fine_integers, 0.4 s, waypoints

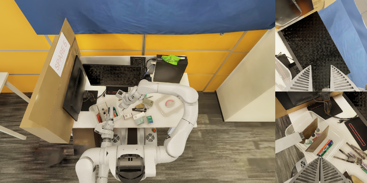R 414 90 274, 15 40 -90, 88 -46 -6, 0. L 390 164 295, 100 -4 0, -2 -48 88, 41. Camera -130 -25 1473, 49 -2 -87, -3 -100 1
41438,9020,27401,-24219,-14433,-4984,0,39039,16395,29476,15739,8956,15370,4115

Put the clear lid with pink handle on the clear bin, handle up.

41407,9313,27393,-24350,-14245,-5008,0,39122,16344,29659,15658,8949,15371,4218
